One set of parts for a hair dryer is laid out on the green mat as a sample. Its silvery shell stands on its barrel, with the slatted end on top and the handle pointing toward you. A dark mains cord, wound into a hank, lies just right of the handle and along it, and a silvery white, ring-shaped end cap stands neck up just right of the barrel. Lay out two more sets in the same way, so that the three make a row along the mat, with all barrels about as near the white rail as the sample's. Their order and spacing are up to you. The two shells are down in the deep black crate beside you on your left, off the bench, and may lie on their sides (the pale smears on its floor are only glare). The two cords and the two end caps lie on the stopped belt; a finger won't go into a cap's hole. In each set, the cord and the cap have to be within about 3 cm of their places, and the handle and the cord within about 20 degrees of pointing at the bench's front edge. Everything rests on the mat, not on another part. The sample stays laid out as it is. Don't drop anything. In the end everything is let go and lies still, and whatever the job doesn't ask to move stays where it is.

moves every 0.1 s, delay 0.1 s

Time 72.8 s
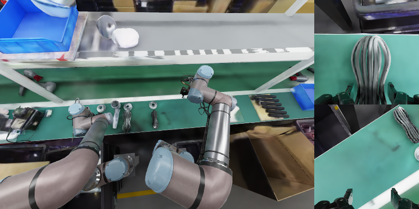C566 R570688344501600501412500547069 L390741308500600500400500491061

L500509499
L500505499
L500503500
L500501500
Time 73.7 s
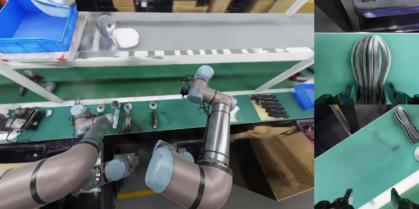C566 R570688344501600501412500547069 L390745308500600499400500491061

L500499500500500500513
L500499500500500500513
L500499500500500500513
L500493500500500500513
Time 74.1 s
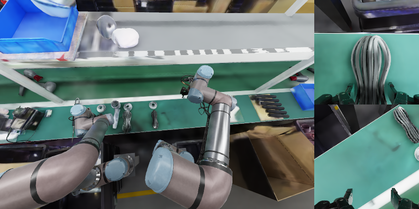C566 R570688344501600501412500547069 L390744308500600499400500491068

L500488500
L500483500
L500479500
L500478500
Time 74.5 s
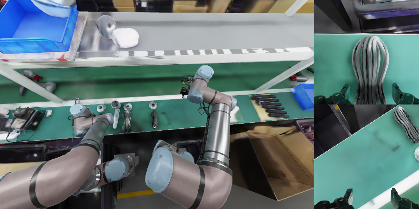C566 R570688344501600501412500547069 L390742308500600499400500491074

L500483500
L500488500
L500493500
L500497500
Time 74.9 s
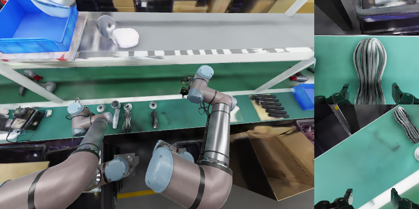C566 R570688344501600501412500547069 L390738308500600499400500491074

hold
hold
hold
hold
L500500500500500500486
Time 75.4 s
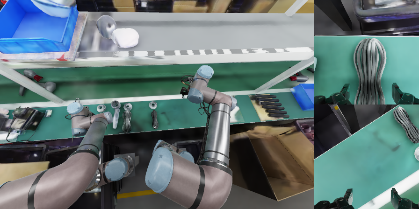C566 R570688344501600501412500547069 L390737308500600499400500491074

L500500500500500500486
L500500500500500500486
hold
L500500500500500500494
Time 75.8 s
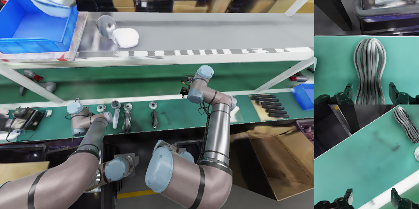C566 R570688344501600501412500547069 L390737308500600499400500491063

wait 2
L499500498500499500500
L495499494501495500500
L489497488501488500500
L481496479501479499500
L474494470501470499500
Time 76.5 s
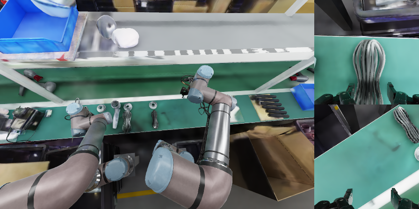C566 R570688344501600501412500547069 L389737307500600499401500487059

L467492460501462499500
L462491450501454498500
L459489440502447498500
L457488431502440498500
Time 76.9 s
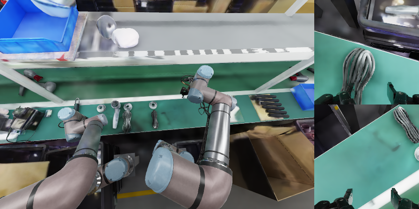C566 R570688344501600501412500547069 L381735298501600501409501459059

L458488424502435498500
L460487417502431497500
L464487412502427497500
L468486407502425496500
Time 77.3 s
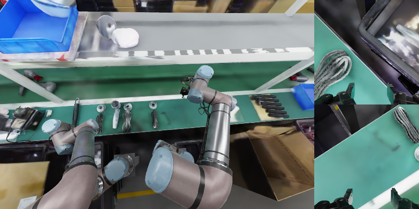C566 R570688344501600501412500547069 L371732281502600503442503419059

L474486405503424496500
L480486404503424496500
L487487404503424496500
L493488407503426496500
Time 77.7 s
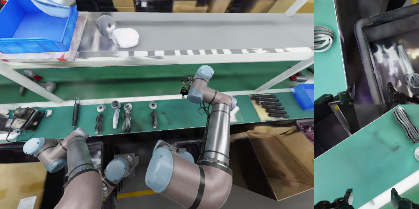C566 R570688344501600501412500547069 L364729262502600506493506400059

L498489411503428496500
L503489416503432496500
L507490423503437496500
L510491430503443496500
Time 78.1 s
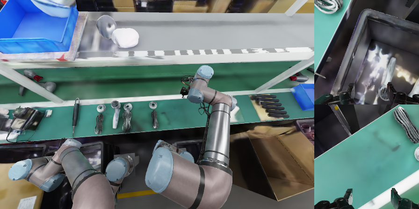C566 R570688344501600501412500547069 L362725237500600510558508419059

L512492439503449496500
L512494449502457497500
L511495460502465498500
L509497471501475498500
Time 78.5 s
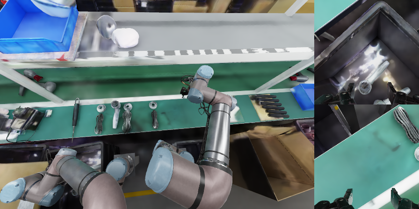C566 R570688344501600501412500547069 L364723222498599511587507451059

L506498482501484499500
L504499489501491499500
L503500495500495499500
L502501497
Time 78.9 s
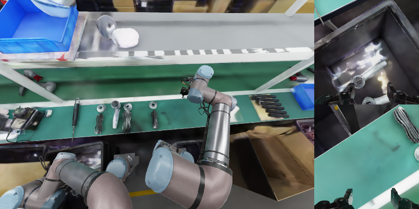C566 R570688344501600501412500547069 L366722217497599512594507465059

hold
hold
hold
hold
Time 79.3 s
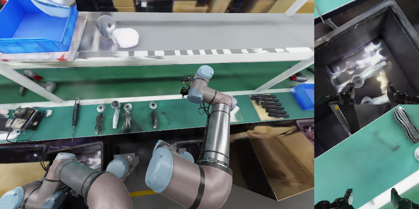C566 R570688344501600501412500547069 L366723216498599512594506468059

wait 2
L499502499501499500500
L495506496501494500500
L488513491502487500500
L481523485502477499500
L476533477503468498500
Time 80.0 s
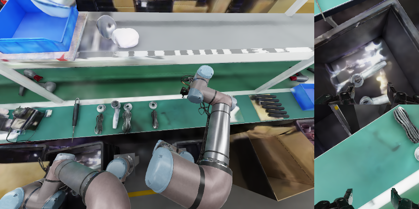C566 R570688344501600501412500547069 L365724215497599512596506472059

L472544468504459497500
L470554459504451496500
L471563451505445496500
L475572444506440496500
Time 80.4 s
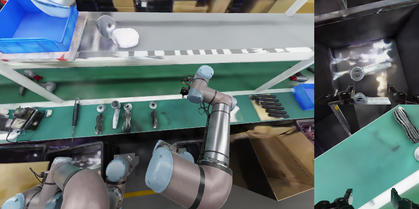C566 R570688344501600501412500547069 L359734208496599514600504503059

L481579439507437496500
L489584435507435495500
L498586434508435495500
L507586435508436495500
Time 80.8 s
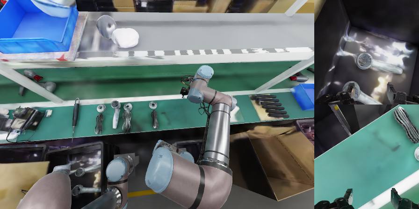C566 R570688344501600501412500547069 L354752194492598515585499552059

L515584439508438495500
L521579444508442496500
L525572452507447496500
L525563460507454497500
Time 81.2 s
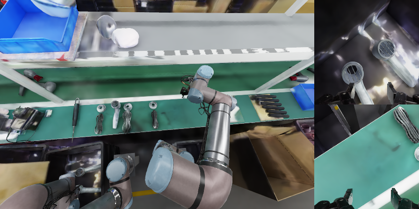C566 R570688344501600501412500547069 L356772179488598517548491587059

L523551468505463498500
L518537478504473499500
L512523486503483499500
L507513492502490500500
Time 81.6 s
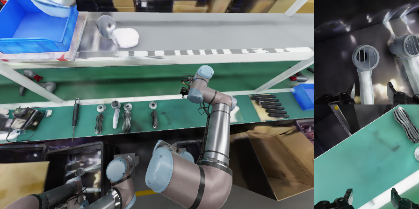C566 R570688344501600501412500547069 L362785171485597517517486598059

L503507496501495500500
L500503498
L499501499
hold
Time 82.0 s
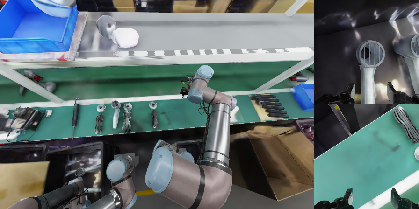C566 R570688344501600501412500547069 L363788170484597517510485598059

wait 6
L498508500
L493526502
L488552505502500500500
L486574509
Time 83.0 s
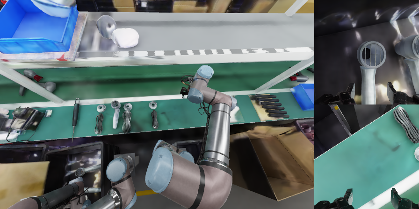C566 R570688344501600501412500547069 L362790170484597517510485598059

L488585512503500500500
L492577512
L496557509
L499536506
